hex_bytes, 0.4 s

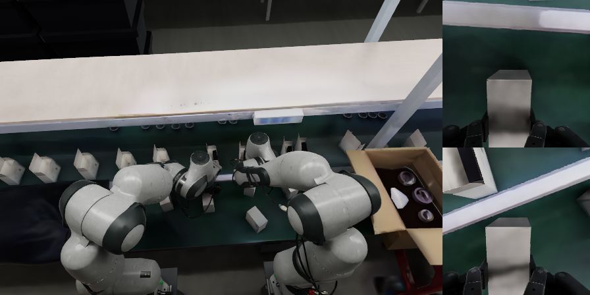R 129 1149 573, 0 100 1, 95 0 -30, 49. L -85 1169 496, 1 100 -1, 99 -1 12, 48. Camera 1272, -1 83 55, 100 2 0

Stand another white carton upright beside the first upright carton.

7FF7FA7FA80080080076A7FD7F67F18068097FE757
